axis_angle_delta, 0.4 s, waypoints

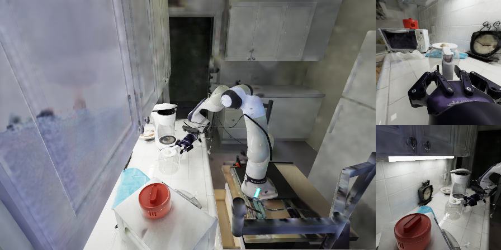R 485 -181 288, 61 77 -20, 79 -62 0, 52. Camera 454 827 999, -3 -89 -45, -100 4 0

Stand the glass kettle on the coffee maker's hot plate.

position: 0.1 0.6 -0.7; rotation: -0.64 0.62 -0.45 2.3; gripper: 5.2
